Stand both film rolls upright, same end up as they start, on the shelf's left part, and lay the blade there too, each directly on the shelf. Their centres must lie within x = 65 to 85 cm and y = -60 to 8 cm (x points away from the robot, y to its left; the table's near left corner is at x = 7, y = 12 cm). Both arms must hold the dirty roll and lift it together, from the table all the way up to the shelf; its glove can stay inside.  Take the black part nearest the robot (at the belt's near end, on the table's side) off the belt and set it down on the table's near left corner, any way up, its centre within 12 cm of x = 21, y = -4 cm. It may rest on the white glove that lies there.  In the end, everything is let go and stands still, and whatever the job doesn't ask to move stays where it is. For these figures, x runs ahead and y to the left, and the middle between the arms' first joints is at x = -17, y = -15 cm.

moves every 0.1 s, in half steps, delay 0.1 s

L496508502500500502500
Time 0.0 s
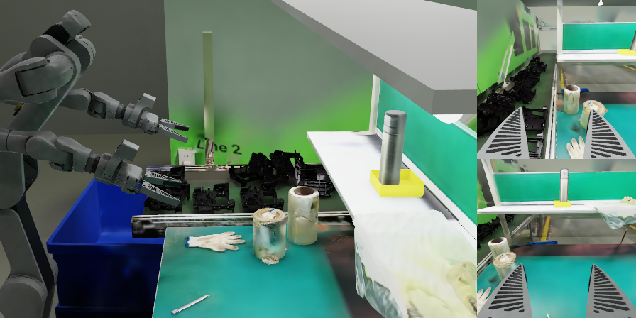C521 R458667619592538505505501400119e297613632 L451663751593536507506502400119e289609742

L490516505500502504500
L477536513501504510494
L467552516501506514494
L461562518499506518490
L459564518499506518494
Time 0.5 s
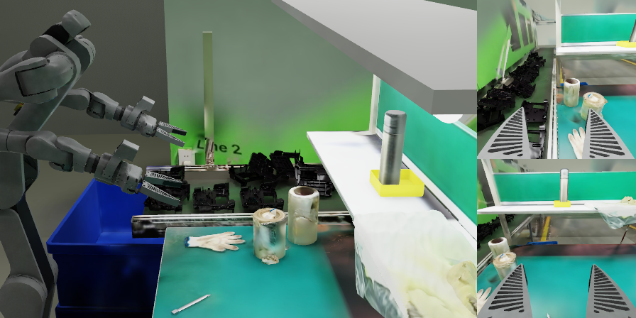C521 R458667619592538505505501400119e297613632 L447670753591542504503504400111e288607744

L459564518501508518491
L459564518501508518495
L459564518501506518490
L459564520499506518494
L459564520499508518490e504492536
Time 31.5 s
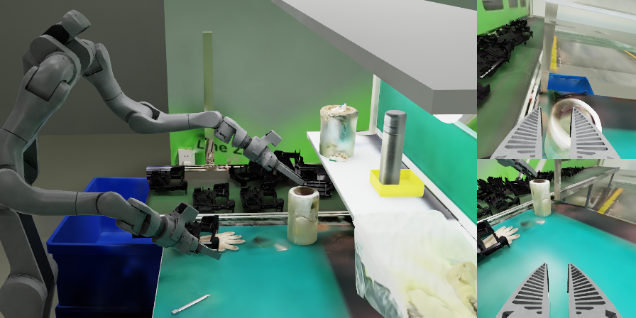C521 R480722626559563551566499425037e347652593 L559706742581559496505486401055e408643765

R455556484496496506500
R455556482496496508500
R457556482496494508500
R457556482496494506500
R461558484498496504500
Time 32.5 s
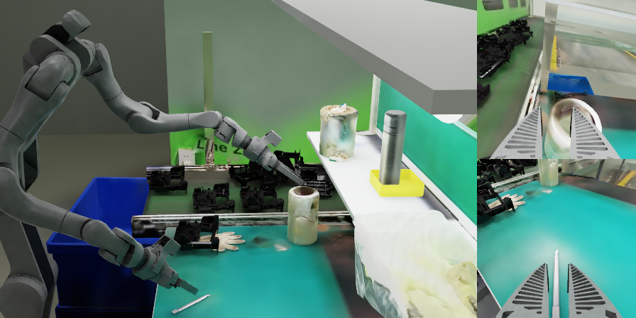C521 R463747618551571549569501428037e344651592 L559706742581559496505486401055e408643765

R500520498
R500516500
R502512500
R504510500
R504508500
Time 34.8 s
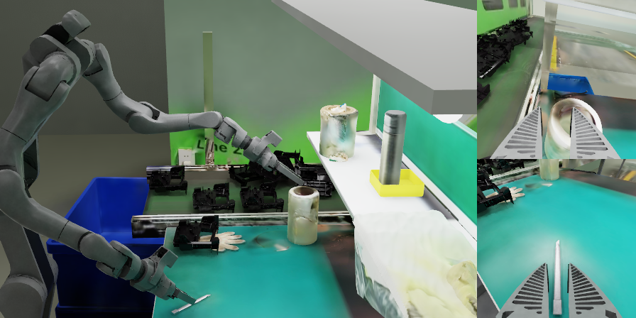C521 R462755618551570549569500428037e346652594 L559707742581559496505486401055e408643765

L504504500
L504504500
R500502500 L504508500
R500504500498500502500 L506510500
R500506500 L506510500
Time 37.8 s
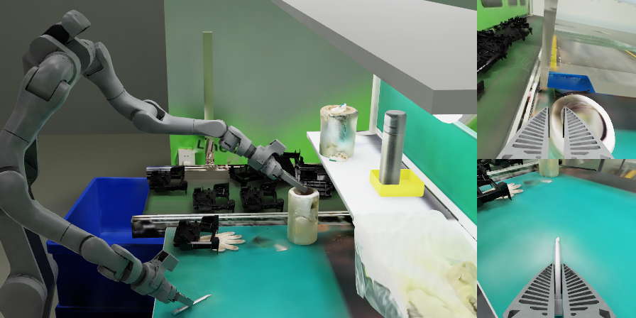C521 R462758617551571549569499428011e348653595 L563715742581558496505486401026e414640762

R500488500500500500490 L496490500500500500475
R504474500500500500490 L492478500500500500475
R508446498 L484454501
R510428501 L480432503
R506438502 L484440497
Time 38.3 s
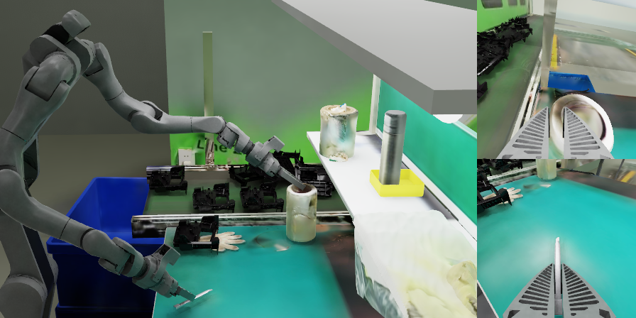C521 R464751617552571548569499428011e346652594 L560710742581559497505487401026e411642764

R500456502 L488458497
R498478502 L494478500
R498492502 L500486500
L502492500
L504492500
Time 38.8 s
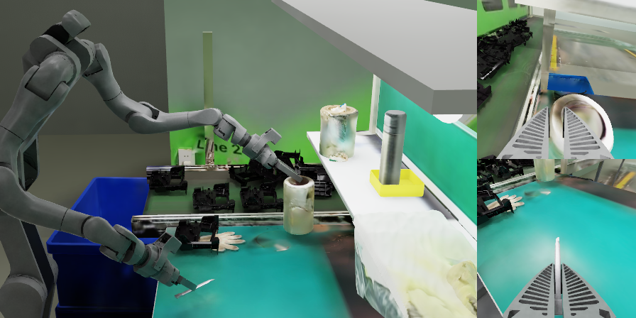C521 R465744617551571548569499428011e343650592 L558704742581559496505487401026e408643765

L504490500
L504490500
L504492500
L502496500
L502496500
R510488503 L496482504
R520476505502502498490 L492470506500504498490
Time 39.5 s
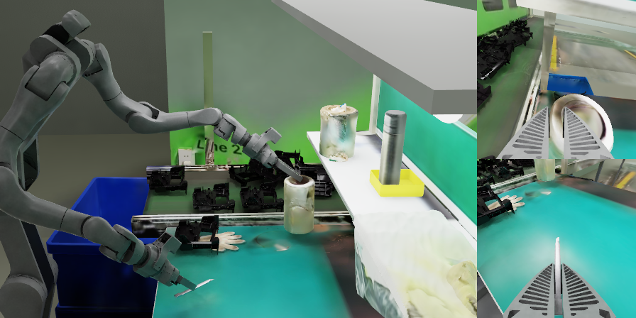C521 R465744618551571549569499428011e343650592 L558704742581559496505487401026e408643766

R545448512504506492490 L475446515500508496490
R565426522507508488490 L461428522500512494490
R579412524509510486490 L457410526502514492490
R583410523509510486490 L455408526502514494490
R585408523507510486490 L461402520500514494490
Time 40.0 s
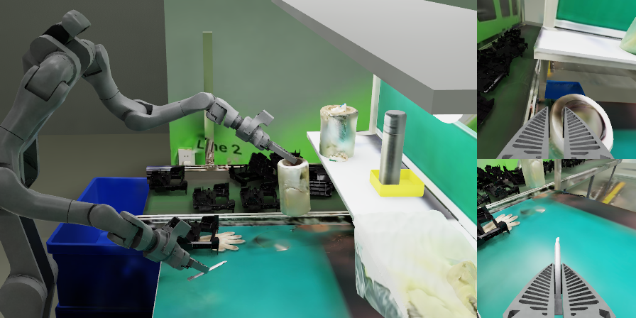C521 R475731621557566549566499425011e345651593 L553687745583555490497486401026e400643774

R585406525507512486490 L467400514500514494490
R585404525509512486490 L474396505500512494490
R583404523509510486490 L478394503500510492490
R585404521509510486490 L484388497500510492490
R585404523509512486490 L486388495500510492490
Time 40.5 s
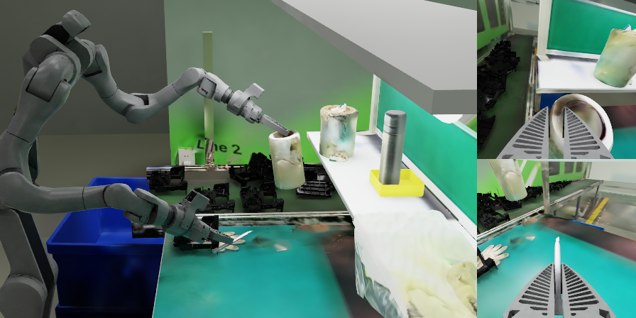C521 R496707628568555548559498419011e353656597 L545658748585549480485485402026e396637783

R585402525509512486490 L488384493500510492490
R582404531509510486490 L488384495500510492490e514452535
R583402529509510486490 L490384495498510492490e514444541
R583402529509510486490 L492382506501508490490
R583400529509510484490 L502382508500506492490
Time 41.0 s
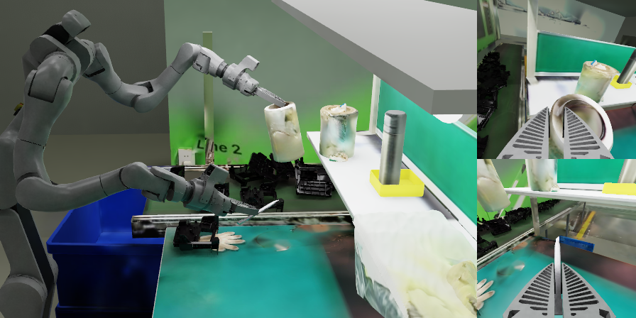C521 R515684634578544545550498414011e366659603 L541630746586543471475485404026e400627790

R583400529509510484490 L506384496500506494490
R571414524507508488490 L524412495500500498490e543438512
R561426519507508490490 L540442498e542440508
R555434519507506490490 L546456503502494502490
R537456514504504494490 L534462506500494500490
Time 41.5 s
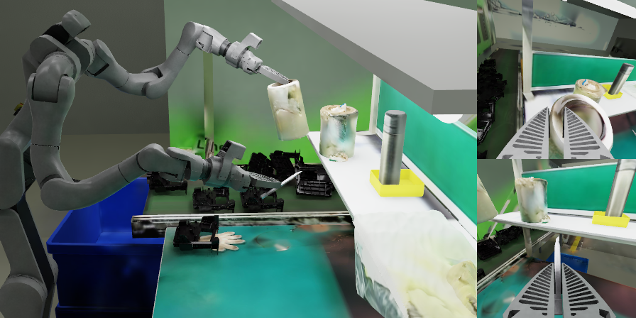C521 R531665639585533541544499410011e380661610 L545610744586542469472486405026e409615792

R541462512502506498490 L532478494500494502490e524460501
R553460515500508500490 L543496490500494504490e526454501
R557452515500508498490 L550486505500490504490
R561458513500510502490 L560480509502486504490
R565464514500512508490 L566488494502486506490e551444475
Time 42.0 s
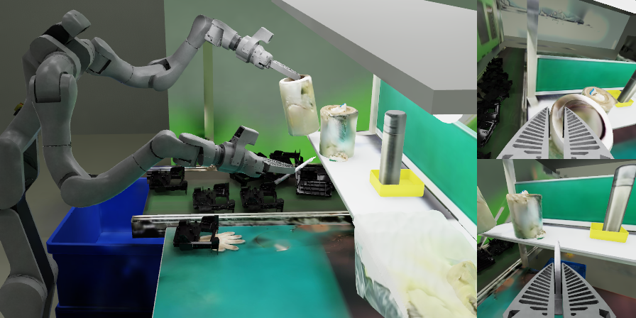C521 R542655642587532537539500408011e393659615 L555607744586545475479486403026e418606789

R573468516497512512490 L571494488502486508490e552434473
R575470516495514514490 L572484498500484508490
R577474514493514516490 L574484502500482508490
R577476516493514518490 L573494492500482508490
R577480516493514520490 L571500490499482510490
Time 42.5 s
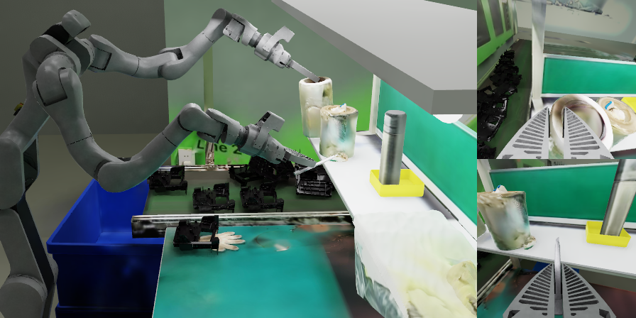C521 R557652646586543527529501404011e413651624 L570609742584552485491487401026e430594781

R575480520495514520490 L571504488499482510490e546412434
R575484520495514518490 L551504491500486506490e529432453
R575488522495514518490 L530496498498490502490
R573496522495514520490 L514508501
R573498520497514520490 L506520500
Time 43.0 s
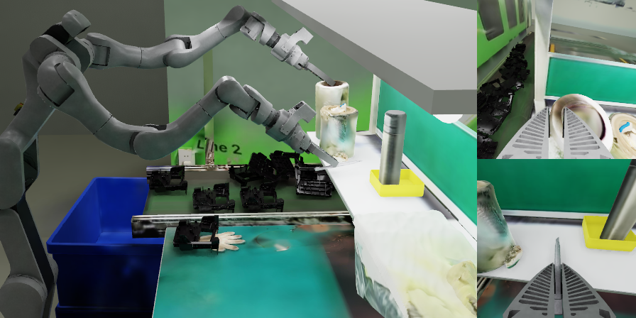C521 R576654649578561512515501401011e436626638 L583612740581559496505486401026e439579769

R569500520497514516490 L504518504
R565500522497512514490 L502514506
R541500516498506508490 L502508506
R522498507e518422499 L502504506
R510496503 L504502506
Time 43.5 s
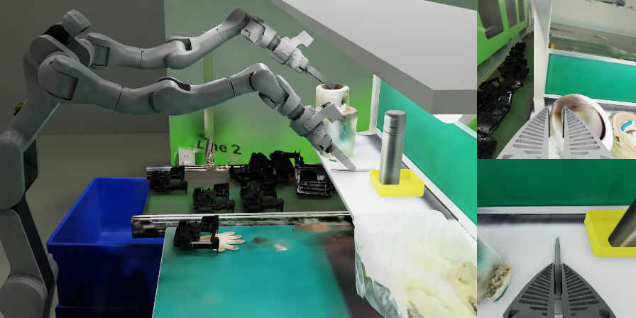C521 R589658652570571505506501400011e448595646 L584614740581559496505486401026e439581769

R504500500 L504504506
L502502506
L502502506
R502498498498502500520 L500502504500500500526
R502498498498502500520 L500502502500500500526
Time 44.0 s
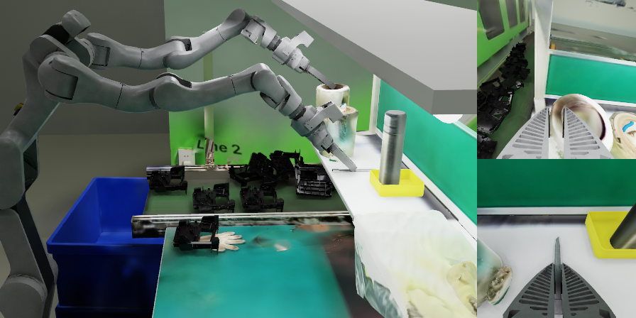C521 R589658652570571504506500400012e448593645 L584614740581559496505486401026e439581769

R500498500500500500518e500504496 L500502500500500500524
Re500508496 L498506500500500502505
R501504490 L498506500
R498506498 L498504500
hold
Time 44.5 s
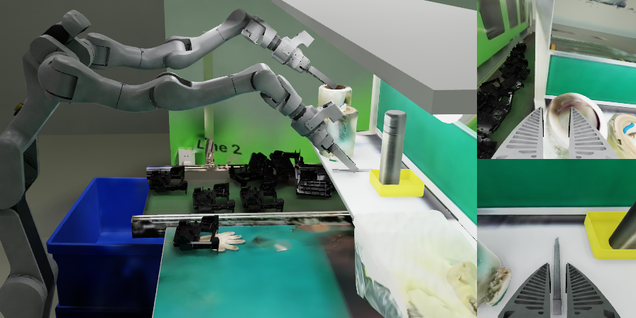C521 R589659652570571504505500400030e448593645 L584614740581558496506486401049e439581769

R496480502 L494486500
R492464502 L490470499
R468448492501500490500 L468444500501502490500
R449436489501500480500 L448428503501502480500
R421440480502498470500e428690492 L429444516504500472500e442590579
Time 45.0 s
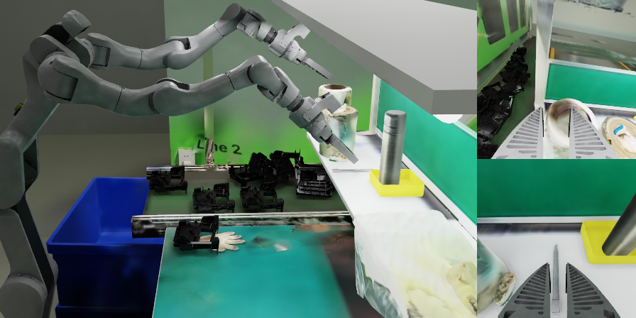C521 R589651651572569504505500400030e448597645 L582606740583556496505486401049e438581771

R403442475502498464500e409696477 L423456520504500468500e426594580
R409458477502498468500e416662467 L437468525502498472500
R421472478499500474500e426620470 L453484515501500482500
R457500488499500490500 L476500505500500492500
R486510503 L492504502
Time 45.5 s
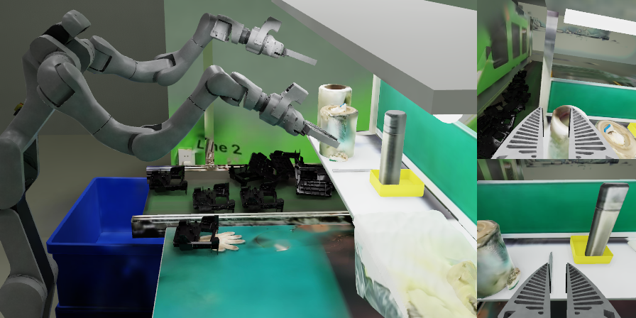C521 R573636645587549504504501400030e432631641 L566593744594535497502488401049e425600785

R496506508
R498504508
R498502508
R497502510
R498502504
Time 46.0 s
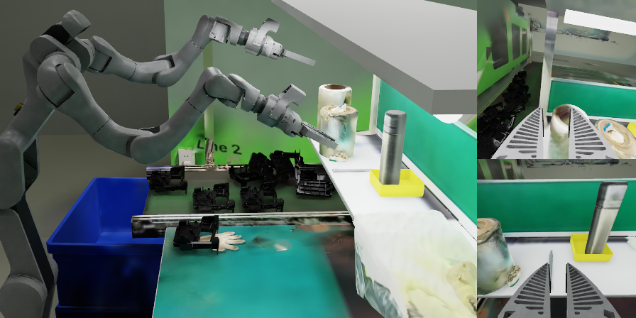C521 R572637646587549505505501400030e431633640 L565594744594534497502487401049e424601786

R500502504
hold
hold
hold
hold
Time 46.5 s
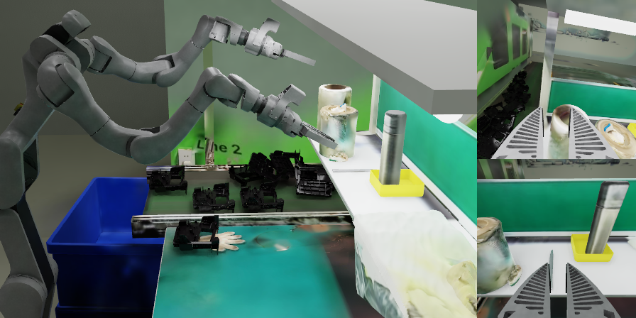C521 R572637646587549505505501400030e431633640 L566594744594534497502487401049e424601786

hold
hold
hold
hold
hold
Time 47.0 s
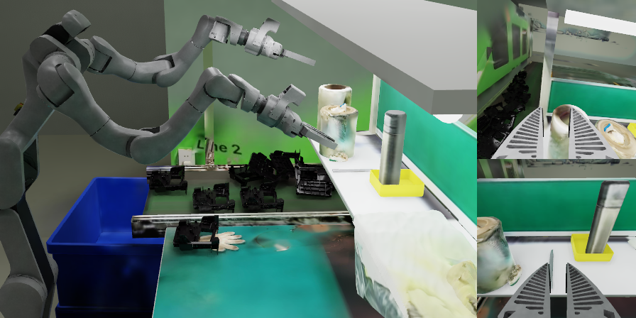C521 R572637646587549505505501400030e431633640 L566593744594534497502487401049e424601786

hold
hold
hold
hold
hold
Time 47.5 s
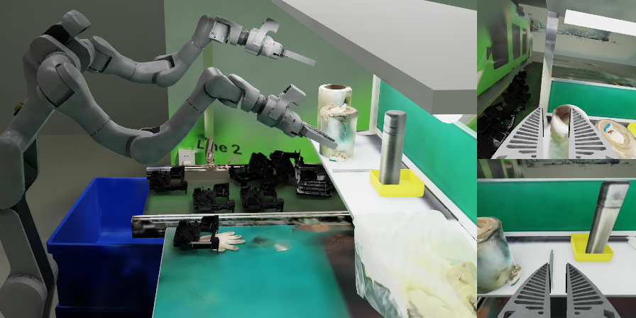C521 R572637646587549505505501400030e431633640 L566593744594534497502487401049e424601786

done
